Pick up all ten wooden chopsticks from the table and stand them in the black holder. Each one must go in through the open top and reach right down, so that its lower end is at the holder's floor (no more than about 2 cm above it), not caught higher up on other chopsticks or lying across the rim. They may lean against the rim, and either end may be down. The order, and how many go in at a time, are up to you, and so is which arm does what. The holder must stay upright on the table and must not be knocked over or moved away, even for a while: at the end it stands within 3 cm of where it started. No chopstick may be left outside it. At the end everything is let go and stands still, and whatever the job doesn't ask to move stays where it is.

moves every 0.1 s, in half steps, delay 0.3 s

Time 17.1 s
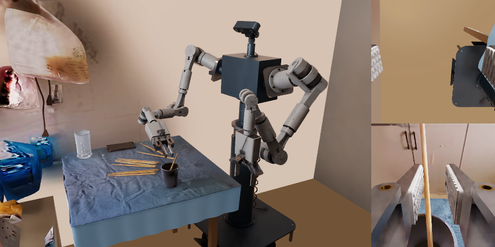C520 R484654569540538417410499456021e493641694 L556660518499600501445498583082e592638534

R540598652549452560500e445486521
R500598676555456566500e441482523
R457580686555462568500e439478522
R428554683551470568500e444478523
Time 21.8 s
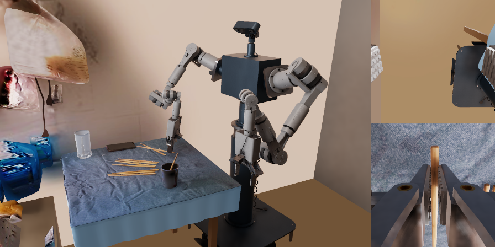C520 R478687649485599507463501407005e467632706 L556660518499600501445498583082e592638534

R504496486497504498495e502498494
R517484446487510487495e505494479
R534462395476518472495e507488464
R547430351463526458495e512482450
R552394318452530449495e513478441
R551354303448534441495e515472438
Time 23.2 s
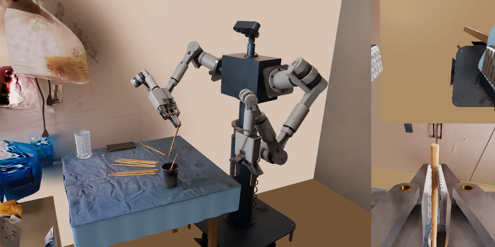C520 R491616573549552430418501443005e473621681 L556660518499600501445498583082e592638534

hold
hold
hold
R498542499e509520511
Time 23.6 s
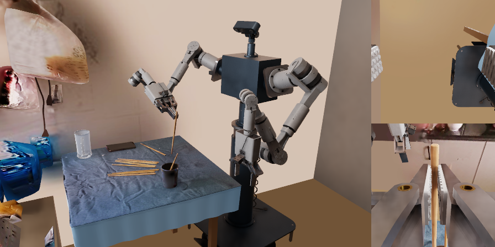C520 R490608569551544426416505446005e475621680 L556660518499600501445498583082e592638534

R496638495e534562539
R501712503e554588563
R510688517e550572555
R508586513e524532526
R503518502
hold
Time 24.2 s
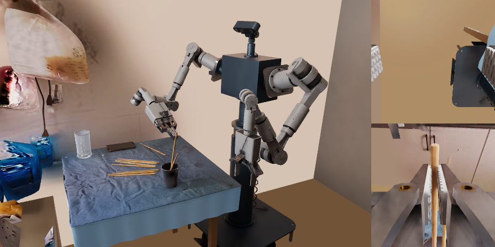C520 R490637569551544426416504445005e480630686 L556660518499600501445498583082e592638534

hold
hold
hold
R499500502500500500517
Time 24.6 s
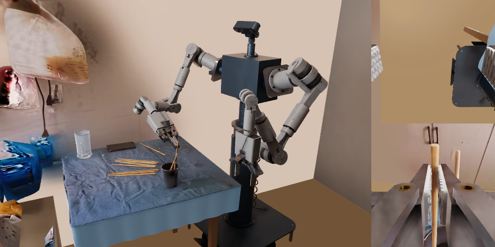C520 R491643570551544426417505445005e483634690 L556660518499600501445498583082e592638534

R498498503500500500517
R496498502500500500515e476496515
R499500502500500500505e477496513
R498504503
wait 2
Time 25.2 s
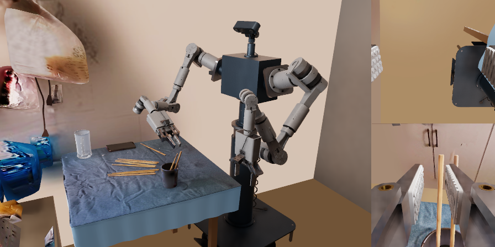C520 R490642570551543426416505445021e482634691 L556660518499600501445498583082e592638534

hold
R503510507503498502500e499500502
R507534529509492511500e498504506
R509566559518486524500e497508515
R504592587526482537500e496512524
R492612615536480543500e494516530
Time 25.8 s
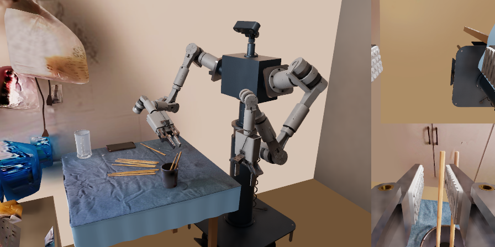C520 R491644571551546427417505444021e480634692 L556660518499600501445498583082e592638534

R474616639541480547500e495518535
R455610657546484550500e496518538
R440594672549488550500e497518541
R431570675548492547500e497518541
